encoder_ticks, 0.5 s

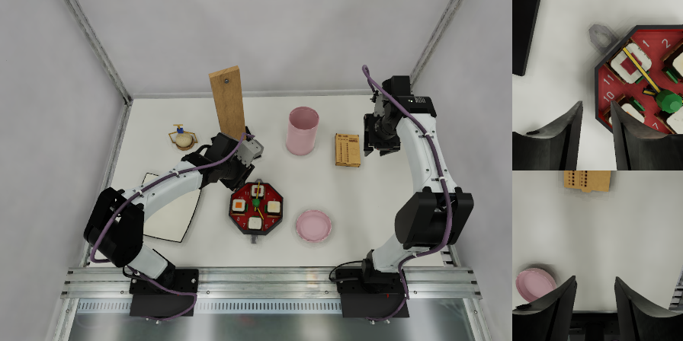R joints -3 93 92 -69 -1 -1, 330 -316 215, 35 -2 -94, -3 -100 1, 37. L joints -35 89 60 -27 7 12, 291 84 113, 37 -43 -83, -75 -66 1, 28. Camera -160 2 970, 49 3 -87, 0 -100 -3
2016,3106,3098,1258,2038,2037,37,1648,3059,2731,1739,2128,2183,28

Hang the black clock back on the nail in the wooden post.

2016,3107,3099,1258,2038,2037,38,1646,3086,2686,1814,2126,2184,28
